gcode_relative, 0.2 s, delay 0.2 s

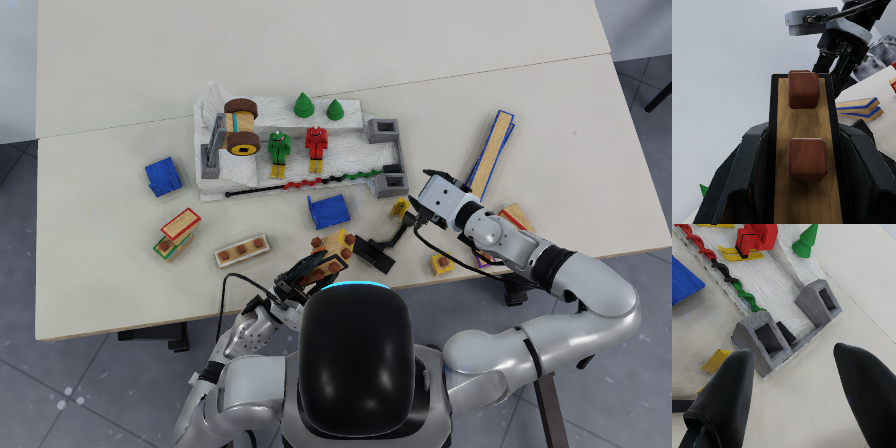R 319 -119 114, 68 57 -47, 73 -57 37, 44. L 191 39 126, 57 -77 30, -50 -61 -61, 31. Camera -32 36 1013, 31 -1 -95, -4 -100 0

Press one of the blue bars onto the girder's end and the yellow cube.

T1 G91 G1 X3.2 Y-13.3 Z-5.3 A2.1 B2.7 C-10.6 S45.4
T2 G91 G1 X0.0 Y0.0 Z0.0 A0.0 B0.0 C0.0 S17.7
